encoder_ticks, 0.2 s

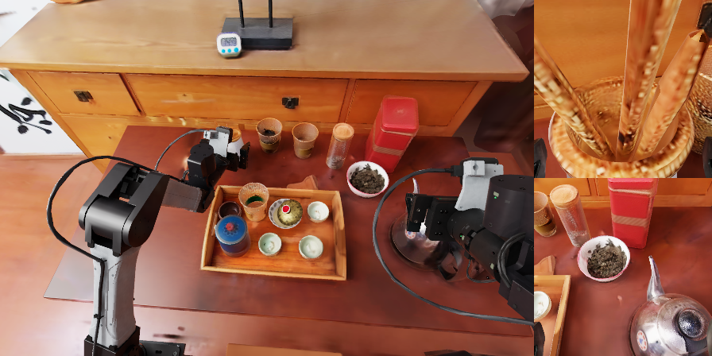R joints 12 50 57 -43 10 7, 280 -281 251, 81 0 -58, 0 -100 1, 97. L joints -14 132 67 54 0 -1, 573 161 56, 95 -25 -19, -26 -97 1, 97. Camera 13 -1 698, 56 6 -83, 6 -100 -3
2180,2620,2694,1559,2158,2122,97,1886,3548,2809,2660,2054,2042,97

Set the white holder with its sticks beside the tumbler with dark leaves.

2180,2620,2694,1559,2158,2122,98,1887,3468,2705,2679,2054,2046,98
